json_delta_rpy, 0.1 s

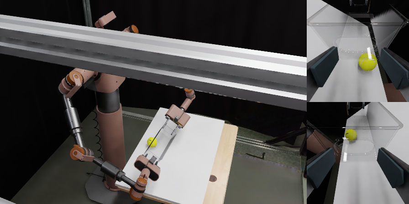R 453 -373 127, -17 89 -41, 87 -6 -50, 63. L 464 -85 123, -28 -87 -41, -88 6 48, 61. Camera 865 -1476 1328, -28 78 -56, 94 34 0

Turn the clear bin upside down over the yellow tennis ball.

{"right": {"position": {"x": -3.3, "y": 3.0, "z": 2.6}, "rotation": {"roll": 0.7, "pitch": 1.9, "yaw": -0.6}, "grip": 0.79}, "left": {"position": {"x": -3.3, "y": 2.8, "z": 2.9}, "rotation": {"roll": -0.7, "pitch": 1.9, "yaw": 0.4}, "grip": 0.78}}
